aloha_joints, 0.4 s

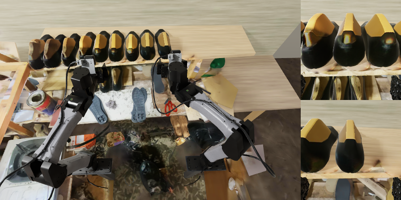R joints 36 84 77 -4 32 6, 420 -113 364, 98 5 -16, 5 -100 0, 93. L joints -16 67 66 -11 -18 -3, 391 250 366, 98 3 -19, 3 -100 -1, 94. Camera -162 -3 952, 52 -1 -85, -3 -100 0
[-0.285, 1.166, 1.152, -0.188, -0.318, -0.053, 1.00, 0.634, 1.465, 1.339, -0.068, 0.567, 0.105, 0.99]

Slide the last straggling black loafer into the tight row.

[-0.285, 1.166, 1.152, -0.188, -0.318, -0.053, 1.00, 0.633, 1.462, 1.332, -0.079, 0.569, 0.108, 1.00]
